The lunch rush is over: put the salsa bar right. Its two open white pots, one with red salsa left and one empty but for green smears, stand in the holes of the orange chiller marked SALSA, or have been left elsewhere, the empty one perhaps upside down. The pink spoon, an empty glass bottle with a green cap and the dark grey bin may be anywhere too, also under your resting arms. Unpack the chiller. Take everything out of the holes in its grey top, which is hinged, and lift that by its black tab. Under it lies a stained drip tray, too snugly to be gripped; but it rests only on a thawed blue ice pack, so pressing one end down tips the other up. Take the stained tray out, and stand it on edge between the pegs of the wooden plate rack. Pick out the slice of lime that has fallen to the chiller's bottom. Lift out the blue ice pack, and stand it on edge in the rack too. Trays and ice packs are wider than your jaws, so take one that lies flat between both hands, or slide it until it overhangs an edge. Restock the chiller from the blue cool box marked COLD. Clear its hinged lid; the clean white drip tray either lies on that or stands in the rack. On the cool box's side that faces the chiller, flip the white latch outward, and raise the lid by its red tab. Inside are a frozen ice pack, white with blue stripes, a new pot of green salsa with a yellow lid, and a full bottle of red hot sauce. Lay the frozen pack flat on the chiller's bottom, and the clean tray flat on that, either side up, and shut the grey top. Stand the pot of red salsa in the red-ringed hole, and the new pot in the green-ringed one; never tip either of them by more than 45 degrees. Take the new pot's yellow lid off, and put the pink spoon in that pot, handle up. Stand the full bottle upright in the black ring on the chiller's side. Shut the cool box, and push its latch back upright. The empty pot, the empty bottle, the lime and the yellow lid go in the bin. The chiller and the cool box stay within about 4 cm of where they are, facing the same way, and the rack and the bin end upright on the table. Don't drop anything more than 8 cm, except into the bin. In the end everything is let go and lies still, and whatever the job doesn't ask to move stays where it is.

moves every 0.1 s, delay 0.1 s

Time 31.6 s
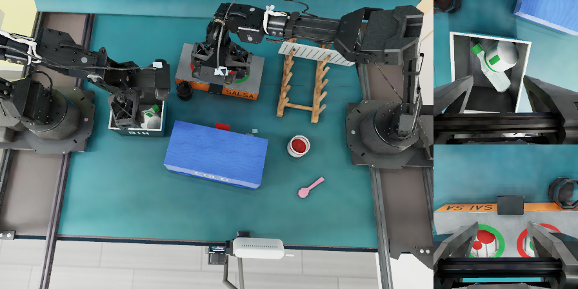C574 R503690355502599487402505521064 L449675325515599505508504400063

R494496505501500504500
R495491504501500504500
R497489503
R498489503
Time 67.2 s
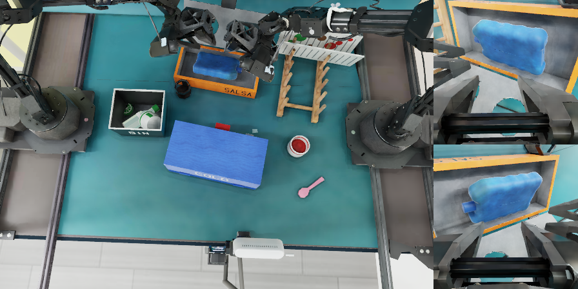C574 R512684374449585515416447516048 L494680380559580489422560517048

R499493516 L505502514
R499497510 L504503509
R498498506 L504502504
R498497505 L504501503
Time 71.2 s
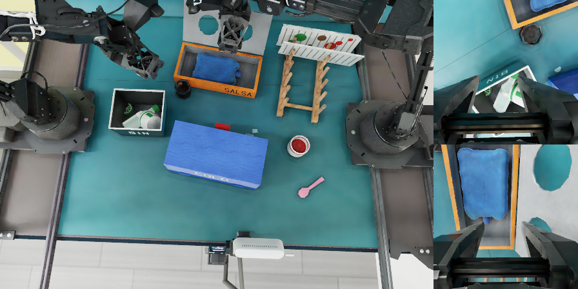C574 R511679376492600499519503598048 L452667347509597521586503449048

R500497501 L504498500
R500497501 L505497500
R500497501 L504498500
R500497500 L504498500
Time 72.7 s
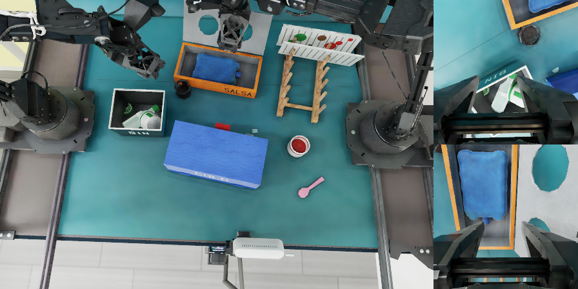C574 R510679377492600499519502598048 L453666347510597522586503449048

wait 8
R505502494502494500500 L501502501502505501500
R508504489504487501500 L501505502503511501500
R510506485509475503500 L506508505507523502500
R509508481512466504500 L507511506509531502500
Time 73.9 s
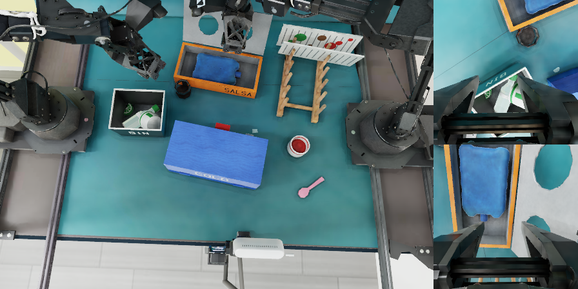C574 R513679376490599504504497600048 L455667349513596524578505438048

R508509479514461505500 L509513507511536503500
R509511479514461505500 L510513508511538502500
R509510481514461506500 L510513508511538502500
R509511481514461505500 L510513510511537502500
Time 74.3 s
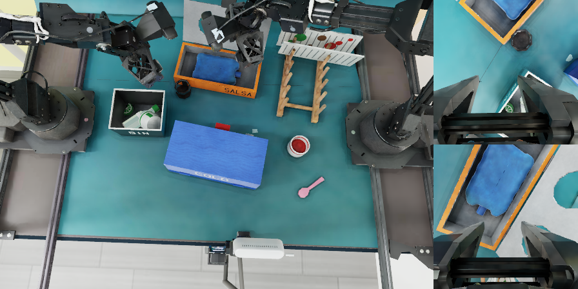C574 R515680370478597515457477587048 L458670352526592529540517410048

R509512481514461505500 L510513511511536502500
R509513480513461505500 L510514510511536502500
R508514479513462505500 L510512509510535501500
R507513480512463505500 L510512508509533502500
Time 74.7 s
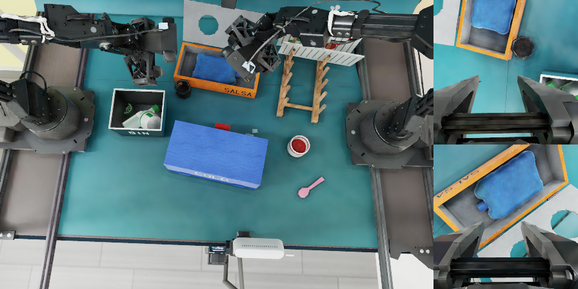C574 R516681366463591519423459549048 L463673358539588528493533406048

R506516482509470503500 L509512507508530501500
R505519485507477502500 L508511506507529501500
R503522491503488501500 L508511506507527501500
R502524495500496500500 L507511506506526501500
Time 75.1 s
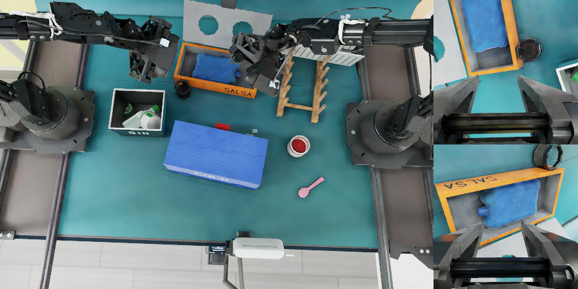C574 R516683362454587517414451518048 L467675361547585523459544420048

R502520497 L508510506506526500500
R504519497498501497500 L509508507506525500500
R504518497498501496500 L510506508506525500500
R504518497498500496500 L513504508506526499500
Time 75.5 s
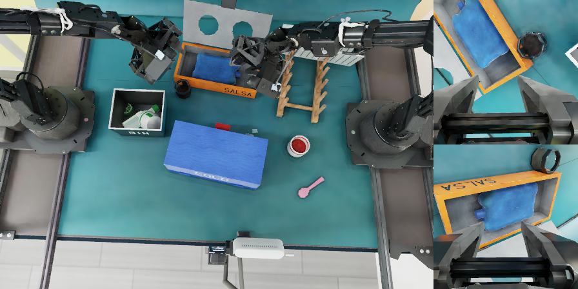C574 R515684362451585517416448515048 L471679365552584512430551450048

R504518497497500496500 L513505508506528499500
R505518497497500496500 L513506508507530500500
R504513498498501497500 L512507507507531500500
R503508499 L511507504507533501500
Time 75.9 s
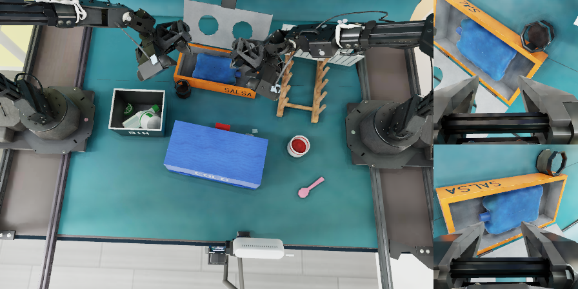C574 R516688361453587515414451516048 L477681369555584500417554490048

R501504500 L508509503505526501500
R500502499 L505512501504520500500
L503512500501510499500
L502512501
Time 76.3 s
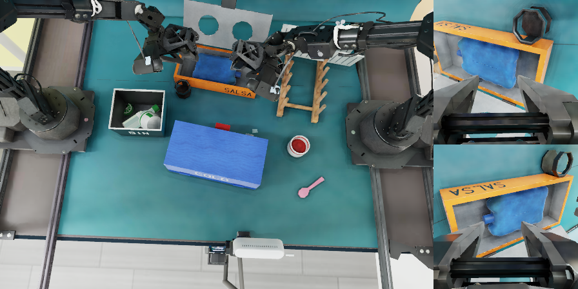C574 R516689361454587515414452517048 L481685369552585491417553518048

L502506502
L500502502
hold
L499498501
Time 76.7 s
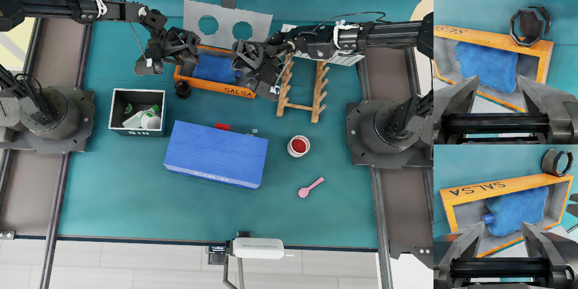C574 R516689361454587515414452517048 L482687370552585490418553519048

L499498501
L499498501
hold
hold
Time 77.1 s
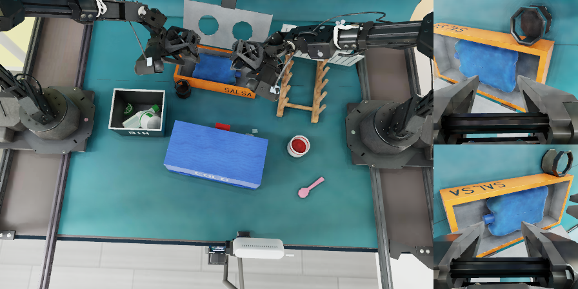C574 R516689361454587515414452517048 L481687370553584490418554518048

hold
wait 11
R501505500 L499507499
R502510500 L499513498
R503513499500499499500 L499517499
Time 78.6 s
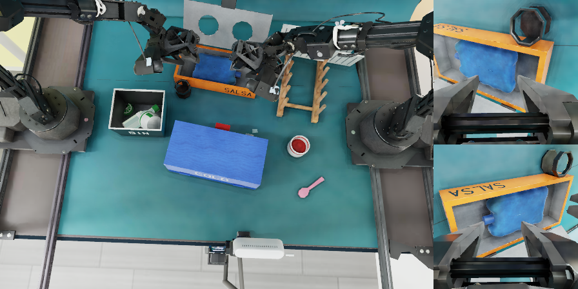C574 R516690361454587515414451517048 L481688370554584490418554518048

R504515500 L499520498
R503515500 L500519499
R503516500 L501517500500500501500
R502514501 L501513500
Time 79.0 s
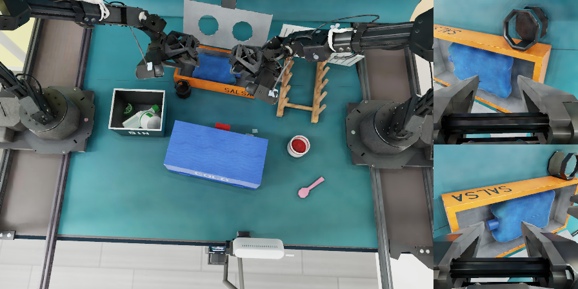C574 R516694361454588515414452517048 L481693370554584491418555518048

R502512501 L501510497
R502508500 L506511496
R502506500 L510514496
R499507501 L512514496
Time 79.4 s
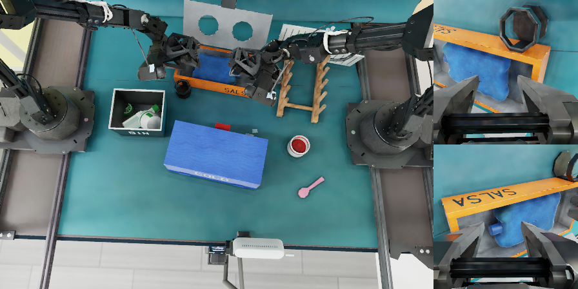C574 R516697361454588515414452517048 L482695370554584492418555517047

R495509501 L512513496
R492508502 L509511497
R490509502 L506508496
R492509501 L507506497
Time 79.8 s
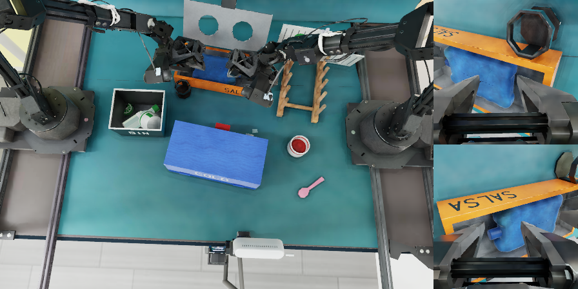C574 R513700361454588515414452517047 L485697370554583491418555517047

R494508500 L509506496
R498506500 L510505497
R500503500 L510504496
R501503500 L508503497
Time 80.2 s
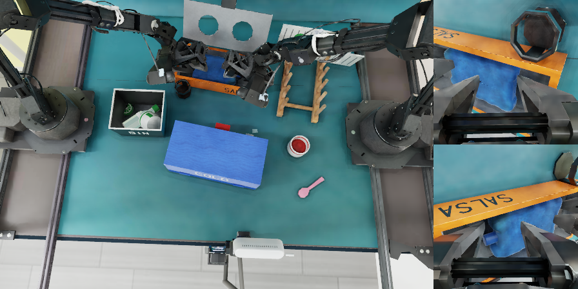C574 R512701362454587515414452517047 L487698369553584491418554517047

R501503500 L505502498
R501502500 L501503499
R502502500 L497504498
R502502499 L500506498
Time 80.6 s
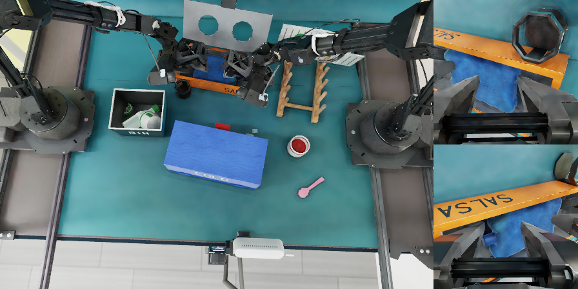C574 R512701362454587515414452517047 L487698369554584491418554518047

R501502499 L502508498
R501501500 L502507499
L501507498
R498499500500500502500 L503504497500502500500
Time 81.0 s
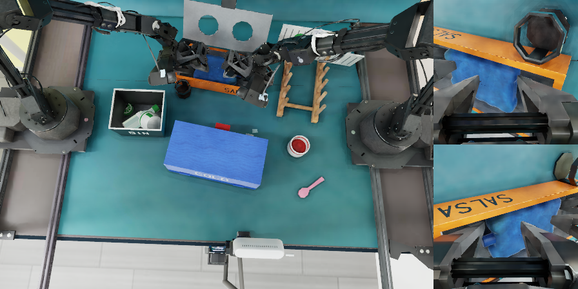C574 R511701362454587515414452516047 L488698369554583491418555517047

R495497501 L506502497500501499500
R494493501500500503500 L508499497500501498500
R493489501501500505500 L509495496499501497500
R491486501501500506500 L511492497500501496500
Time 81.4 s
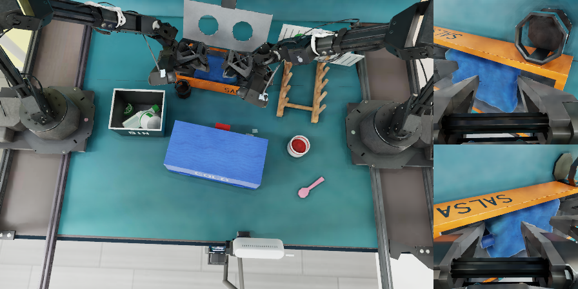C574 R511701362453587514414451516048 L488698369555583490419556517048

R490484501501501507500 L512491495499501495500
R490485502501501506500 L512491495500501496500
R490485501502501505500 L512492495500500497500
R491486501502501505500 L511493493
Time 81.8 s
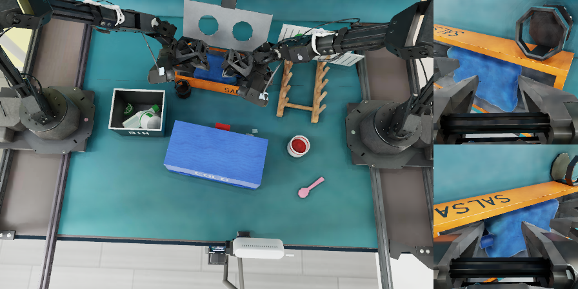C574 R511701362452587514415450516049 L488697370557582490420557517049

R491485501502500505500 L512492493500501497500
R491486501502500505500 L511493493500501497500
R491485501502501505500 L511493493500501497500
R491485501502500505500 L511493493
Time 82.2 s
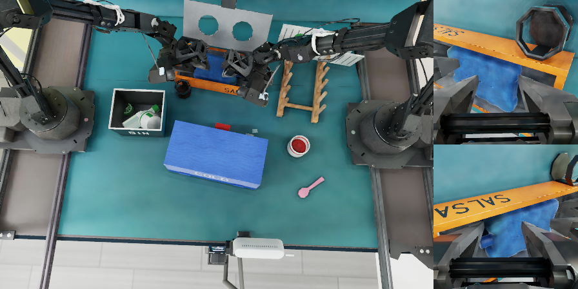C574 R511701362452586514415450516049 L488697370557582490420558516049

R491485501502500505500 L511493493
R491485500502500505500 L512493493
R491485502502501505500 L512493493
R491485501502500505500 L512493493501501497500
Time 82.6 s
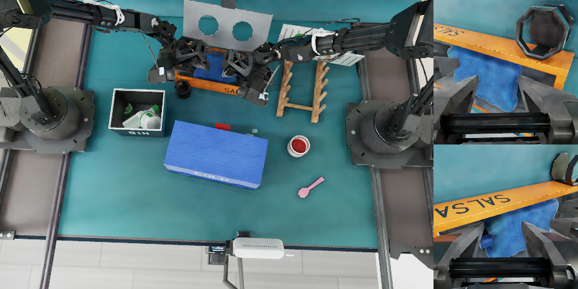C574 R511701362452586514415450516049 L488697370557582490420558516049

R491479505502500505500 L513486497501501497500
R490472508502501506500 L514480501501501497500
R491466511503501506500 L514474502501501496500
R491461512503501506500 L513471504502501496500
R490459512503501506500 L513470505502501496500
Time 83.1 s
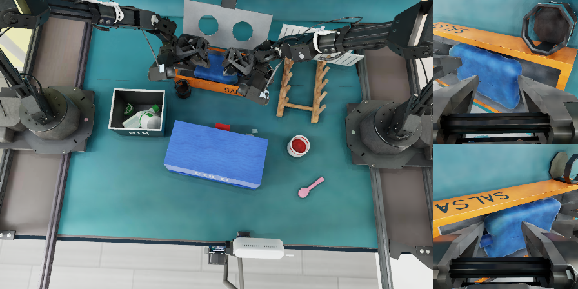C574 R511698363452587514415451517049 L489694371557582490420558516049

R491460513503500506500 L512471505501501497500
R491463512503500506500 L511475505
R491466513503500506500 L511478503
R491471510503501506500 L511483501
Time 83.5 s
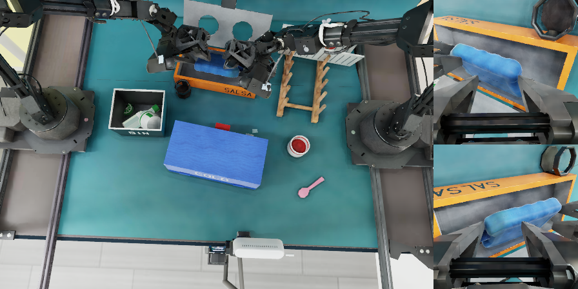C574 R512693365453587513414451516049 L489688373557582489420558516049

R491475508503501506500 L511486499
R491477507503501506500 L511488498501501498500
R491477506502501506500 L511489499
R491478506502501506500 L511489498501501497500
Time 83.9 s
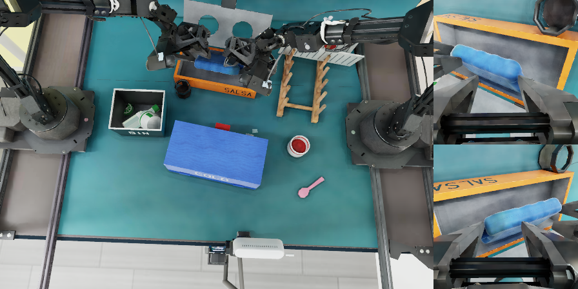C574 R512692365453587514414451516049 L489687373556582489420557516049

R491478506502501506500 L510490497501501497500
R491480506502500506500 L511490497501501497500
R491482505503500505500 L511491496501501497500
R491482504503501505500 L511491496501501497500
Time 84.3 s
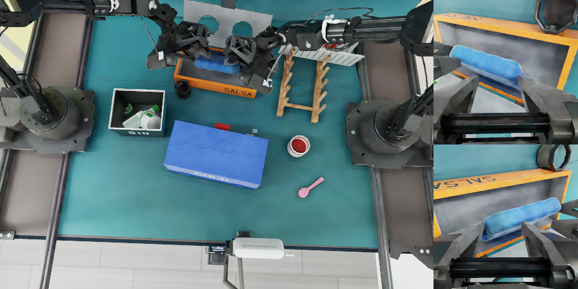C574 R512691366452587514415451517049 L489687374557582489420558516049

R491482504503501505500 L510491496501501497500
R491483502502500505500 L510492496501501497500
R491483503502500505500 L510491496501501497500
R490483502502500505500 L510492496501501497500
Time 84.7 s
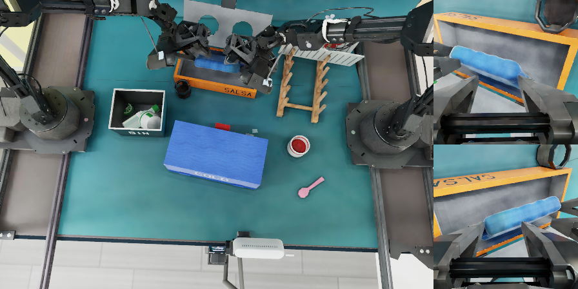C574 R512691366452587514415451517049 L489687374557582489420558516049

R490477507502500506500 L511487502501501497500
R491471512502500506500 L513483508501500497500
R492468518503501506500 L514482513501501497500
R493469521503501506500 L514485513
R493474523503500505500 L514490513
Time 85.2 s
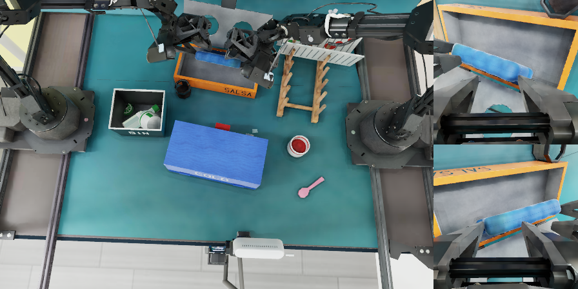C574 R513687370452587514415450518049 L490683379558581490421559516049

R494477523502500505500 L513495512
R493481520502500505500 L513497509
R494486517502499504500 L513498506
R493490511502499504500 L512499501
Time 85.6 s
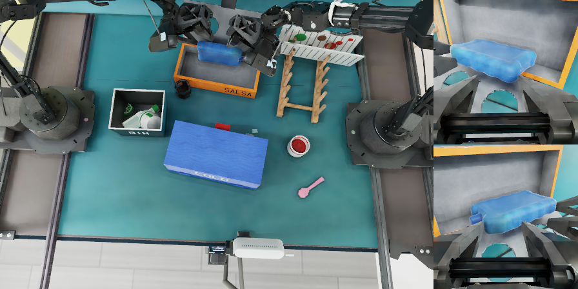C574 R514684376451586515416449516049 L491682385558581491421559515049

R492493507501500504500 L512500497
R493495504501501503500 L511499494
R493495504501501503500 L511498493
R494495504 L511498494
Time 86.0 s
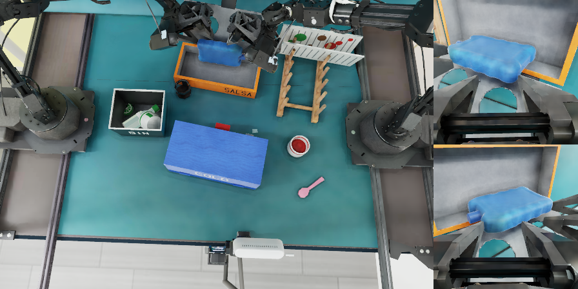C574 R514684377450585514416448516049 L491683386558581491420558516049

R495496503 L510499494
R498499503 L507501494
R501503502 L504503493
R505506501 L500505493
R507507500 L496508492
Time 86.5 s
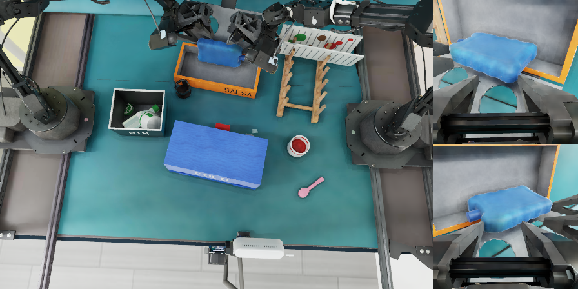C574 R514684378449584515417447516049 L491683387559580491422560517049

R510507499 L492506494
R513506498 L490500497
R514497498 L487490498
R515489498 L485482498
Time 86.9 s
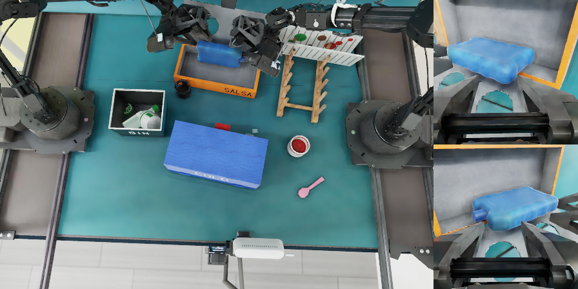C574 R516686376448584515417446515048 L489683385559580489422560518048

R512483499 L483482495499496501500
R509483498499503500500 L482484492497492501500
R503485499496510498500 L482488488493483501500
R499485501493517497500 L481491485491475501500
